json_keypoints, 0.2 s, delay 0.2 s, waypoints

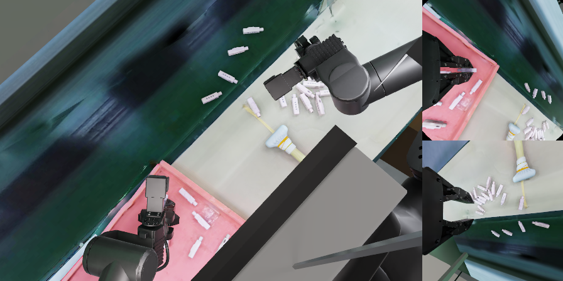R 364 -421 154, 23 -36 -90, 94 -15 31, 49. L 377 74 39, 30 -36 -88, -78 -63 -1, 13. Camera 160 135 1331, 18 -19 -96, -73 -69 0
{"right": {"points": [335.5, -377.7, 262.2, 331.4, -416.1, 143.5, 396.1, -426.5, 164.6]}, "left": {"points": [341.5, 117.4, 145.2, 364.4, 63.7, 39.0, 390.4, 84.8, 39.3]}}

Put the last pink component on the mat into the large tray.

{"right": {"points": [335.1, -378.2, 262.3, 330.6, -416.0, 143.2, 396.6, -426.9, 164.9]}, "left": {"points": [340.5, 116.2, 141.0, 357.0, 57.7, 34.8, 394.4, 87.9, 34.9]}}
